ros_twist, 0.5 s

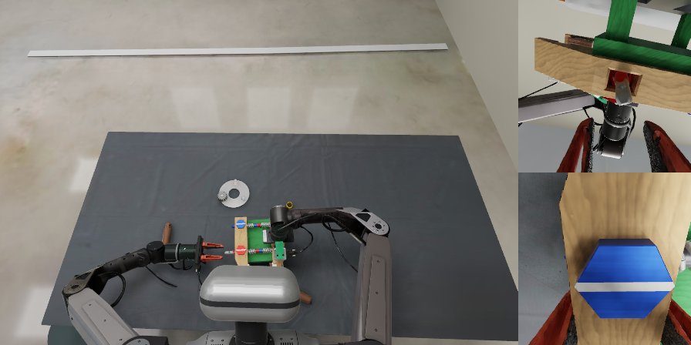R 382 -78 116, -1 0 -100, -4 100 0, 46. L 337 137 131, 0 -100 -2, 99 0 -17, 34. Camera 52 -24 1212, 50 1 -87, -1 -100 -2

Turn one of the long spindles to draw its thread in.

right_twist: {linear: {x: 0.000, y: 0.000, z: 0.000}, angular: {x: 0.00, y: 0.00, z: 0.00}}
right_gripper: {position: 0.000}
left_twist: {linear: {x: -0.002, y: 0.008, z: -0.014}, angular: {x: -0.01, y: 0.03, z: 0.03}}
left_gripper: {position: 0.034}
